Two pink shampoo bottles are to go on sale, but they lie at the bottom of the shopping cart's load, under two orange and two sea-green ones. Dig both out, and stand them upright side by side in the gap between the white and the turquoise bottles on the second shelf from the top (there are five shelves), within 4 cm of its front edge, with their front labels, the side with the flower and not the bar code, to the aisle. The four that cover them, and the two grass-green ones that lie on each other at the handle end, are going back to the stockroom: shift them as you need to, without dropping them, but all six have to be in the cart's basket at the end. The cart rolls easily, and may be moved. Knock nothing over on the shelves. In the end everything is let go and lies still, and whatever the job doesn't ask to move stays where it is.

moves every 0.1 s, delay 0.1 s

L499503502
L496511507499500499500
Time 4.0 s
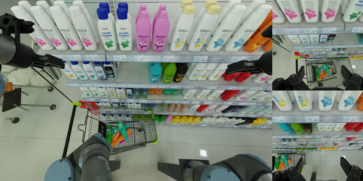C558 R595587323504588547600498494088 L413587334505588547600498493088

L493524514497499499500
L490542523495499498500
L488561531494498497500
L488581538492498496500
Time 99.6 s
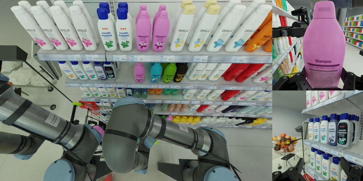C558 R458674326427502568568500573088 L438693286597519483482500402076

R466523392500458499500
R475522394500460499500
R484519404500464499500
R491515420500470499500
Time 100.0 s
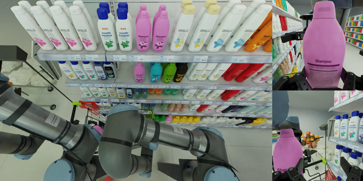C558 R449679301408502540540500592088 L438693286597519483482500402076

R496511440500478499500
R499507461500486499500
R500505477500492499500
R501503488500496500500
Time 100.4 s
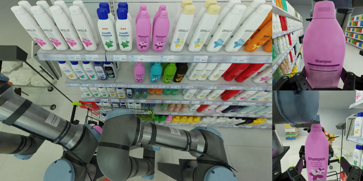C558 R447682286402503521521500598088 L438693286597519483482500402076

R501502494
R501502497
R501502498
R500501499
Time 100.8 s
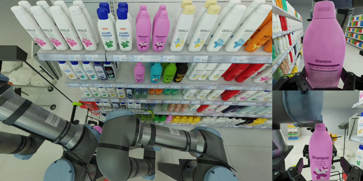C558 R447682284402503518518500598088 L438693286597519483482500402076

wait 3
R489501503
R465503507
R441502512
R435499513
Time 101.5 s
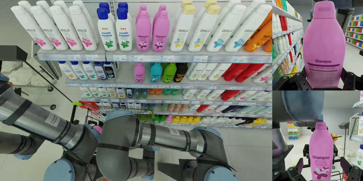C558 R444683284402503518518500598088 L438693286597519483482500402076

R447497511
R464497508
R480497505
R490497503
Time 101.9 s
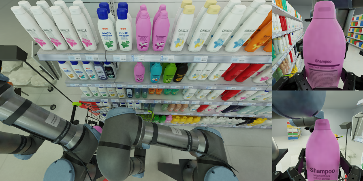C558 R431683286402503518518500598088 L438693286597519483482500402076

R495498502
R498498501
R499498501
hold
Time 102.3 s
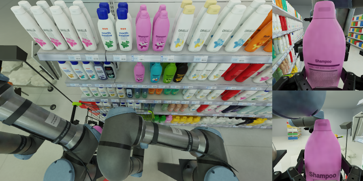C558 R429683287402503518518500598088 L438693286597519483482500402076

hold
hold
hold
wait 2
R501501499500500500460
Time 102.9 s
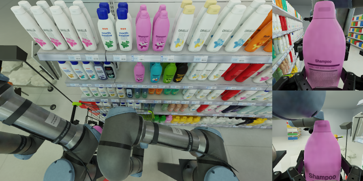C558 R429683287402502518518500598088 L438693286597519483482500402076

R500500499500500500460
R500500499500500500460
hold
R500501499500500499460
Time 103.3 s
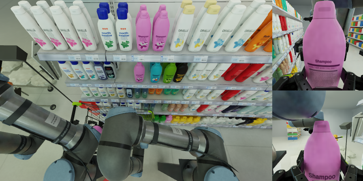C558 R429682287402502518518500598079 L438693285597519483482500402076

R500501499499500499460
R500501500499500499460
R500501500
hold
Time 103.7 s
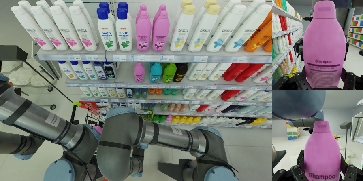C558 R429683287402503518518500598078 L438693285597519483482500402076

L500500501500500500514
L500500501500500500512
L500499501500500500512
L500499501500500500512
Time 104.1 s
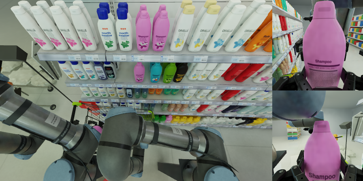C558 R430683287402503518518500598078 L438693285597519483482500402076

L500499501500500500512
hold
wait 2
L480498504
L443491511
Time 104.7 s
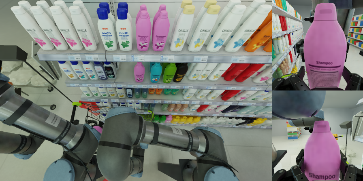C558 R429683287402504518518500598078 L438693286597519483482500402087

L424485513
L432486511
L451489507
L471493503
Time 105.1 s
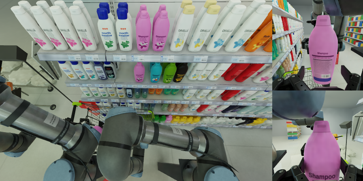C558 R429683287402504518518500598078 L424690289597519483482500402087

L486497501
L493498500
L497499500
hold
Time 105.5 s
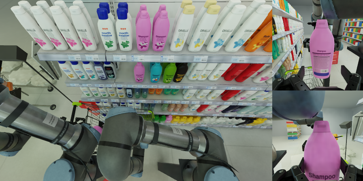C558 R429683287402503518518500598078 L419689289597519483482500402087

hold
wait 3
R499500503500501500490
R498499514499505500490
R496498531498511499490
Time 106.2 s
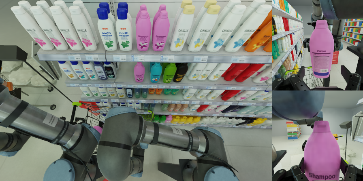C558 R429683287402503518518500598078 L419689289597519483482500402087

R496496552497518498490
R498494572495525497490
R503491591494533496490
R511488605494539495490
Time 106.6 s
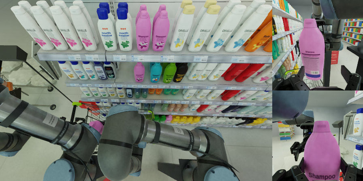C558 R428682298405505531531502595078 L419689289597519483482500402087

R522484615494544495490
R534479620494548496490
R547473621495551496490
R560467616497553497490
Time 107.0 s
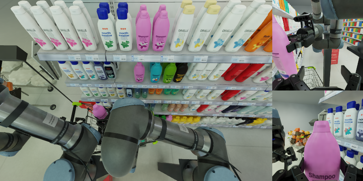C558 R432679324422511561562505579078 L419689289597519483482500402087

R550472587498541498490
R558468578500541498490
R563463570501540498490
R571457566502542498490
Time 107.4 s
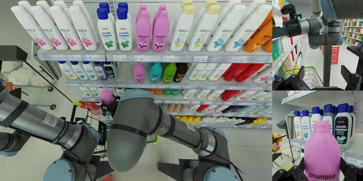C558 R445672348450514586587505549078 L419689289597519483482500402087

R576453560504542499490
R575451550504540499490
R568454539505535499490
R557460528504529499490
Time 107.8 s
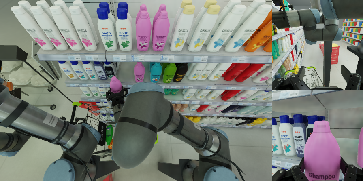C558 R462661363482513598598503518078 L419689289597519483482500402087

R542469518504521499490
R528479511503514499490
R516488506502508499490
R508494503501504500490
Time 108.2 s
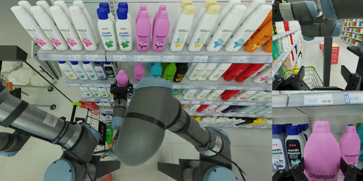C558 R473653368502510600600502498078 L419689289597519483482500402087

R504497501
R502498501
hold
hold
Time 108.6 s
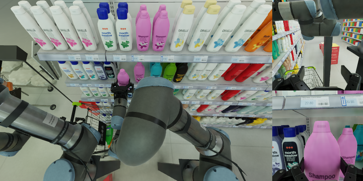C558 R475652369504509600600502496078 L419689289597519483482500402087

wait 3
R499503507
R496508525501500500490
R495515549503500499490
R498520570506500499490
R503521580508500498490
